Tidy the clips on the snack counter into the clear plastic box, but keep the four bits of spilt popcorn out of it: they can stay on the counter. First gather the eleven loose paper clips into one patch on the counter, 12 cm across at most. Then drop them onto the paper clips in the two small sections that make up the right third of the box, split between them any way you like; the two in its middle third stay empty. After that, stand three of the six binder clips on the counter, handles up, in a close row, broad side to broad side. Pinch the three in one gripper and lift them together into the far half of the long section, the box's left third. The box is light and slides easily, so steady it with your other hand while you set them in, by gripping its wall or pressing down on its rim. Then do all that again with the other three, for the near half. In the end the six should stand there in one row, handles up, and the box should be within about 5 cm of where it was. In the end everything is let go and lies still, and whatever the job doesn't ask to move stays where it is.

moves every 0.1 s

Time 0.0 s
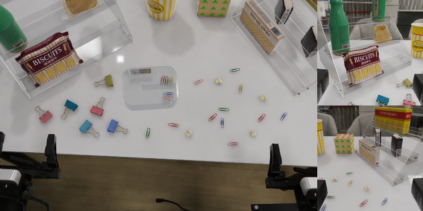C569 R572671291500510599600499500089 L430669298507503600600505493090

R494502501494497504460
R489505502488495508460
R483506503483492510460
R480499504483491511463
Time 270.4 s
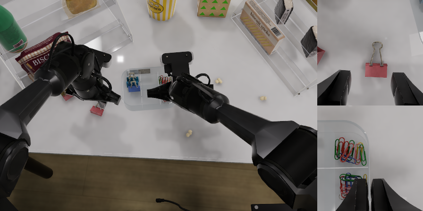C569 R512706338498591542600499508002 L457702329501600503593500463041

L500498481489499502500
L501501482490499502500
L501504482490499502500
L500507483491499501500
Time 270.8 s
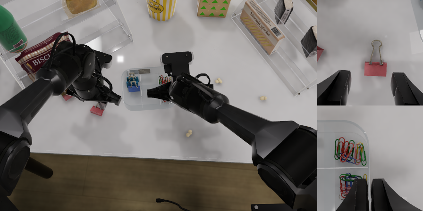C569 R512706338498591542600499508002 L457703329500600501593500463041

L500509484491499501500
L500507484492499501500
L499505484492499501500
L500502484492499501500
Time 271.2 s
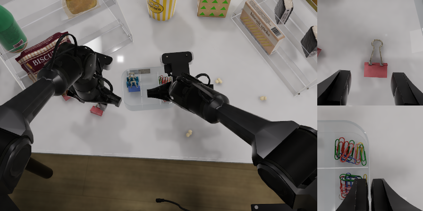C569 R512706338498591542600499508002 L457704328500600500593500463041

L500502484492499501500
L500502484492499501500
L500501484492499501500
L500501486493499501500
L500501488494499501500
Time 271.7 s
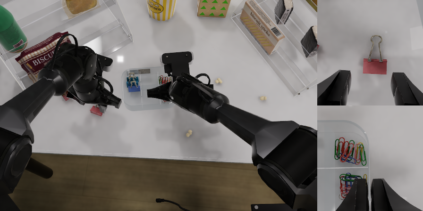C569 R512706338498591542600499508002 L457705327499600497593500463041

L500500491496499500500
L500500495
L500500497
hold
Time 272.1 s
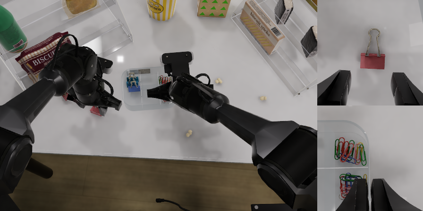C569 R512706338498591542600499508002 L457705325499600494593499464041

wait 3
L501506504
L503513508
L504519510
L505521512
L504517511
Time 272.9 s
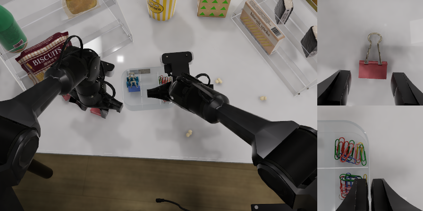C569 R512706338498591542600499508002 L457711325498600491593499464041

L504514509503500499500
L503508507503500499495
L502505505502500500495
L502503504502500500495
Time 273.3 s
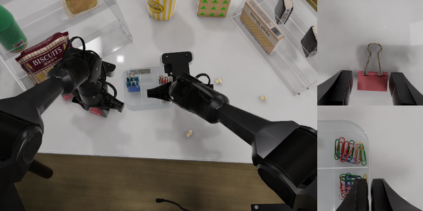C569 R512706338498591542600499508002 L458713327498600492593499464038

L502502504502500500495
L502501504502501500495
L501501504502501500495
L501501503501501500495
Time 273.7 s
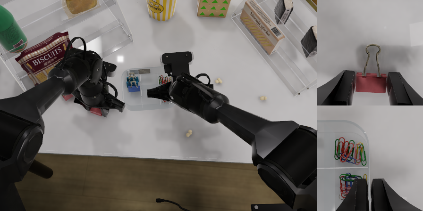C569 R512706338498591542600499508002 L458713327498600493593499464032

L500501503501501500495
L500500502501500500495
L500500502501500500495
L500490501500500500508
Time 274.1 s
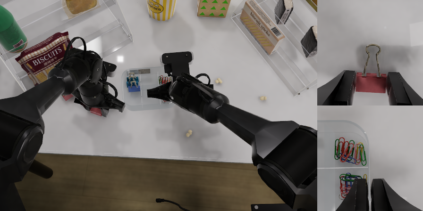C569 R512706338498591542600499508002 L458713327498600493593499464031

L500479501
L500480501
L500484499
L499490498
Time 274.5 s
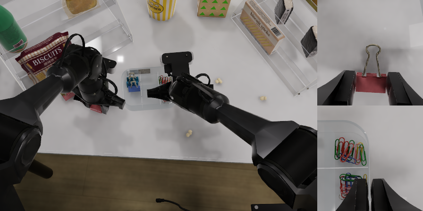C569 R512706338498591542600499508002 L459710328499600494593499464031

L499492498
L499492499
L499492499
L499494499
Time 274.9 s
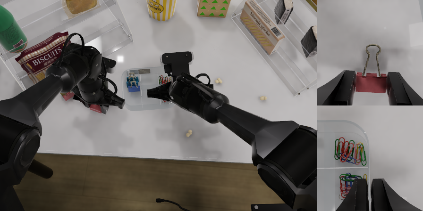C569 R512706338498591542600499508002 L459709327499600493593499464031

L499496499
L500498500
L500500500
hold
